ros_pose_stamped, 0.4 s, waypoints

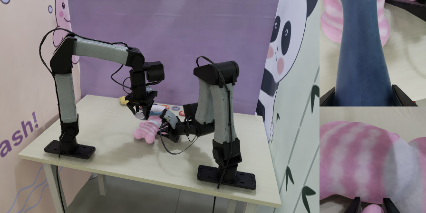R 204 -19 34, 20 89 -40, 95 -9 28, 20. L 136 44 145, 0 -7 -100, -20 -98 7, 44. Camera -698 -236 666, 85 21 -48, 24 -97 1
right_pose: {position: {x: 0.2044, y: -0.0195, z: 0.0336}, orientation: {x: -0.565, y: -0.619, z: -0.475, w: 0.269}}
right_gripper: {position: 0.0196}
left_pose: {position: {x: 0.1361, y: 0.0435, z: 0.1451}, orientation: {x: 0.994, y: -0.103, z: 0.004, w: 0.036}}
left_gripper: {position: 0.0442}

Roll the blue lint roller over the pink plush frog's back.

right_pose: {position: {x: 0.2054, y: -0.0182, z: 0.0358}, orientation: {x: -0.562, y: -0.618, z: -0.478, w: 0.271}}
right_gripper: {position: 0.0137}
left_pose: {position: {x: 0.1355, y: 0.0474, z: 0.1400}, orientation: {x: 0.995, y: -0.098, z: -0.004, w: 0.025}}
left_gripper: {position: 0.0371}
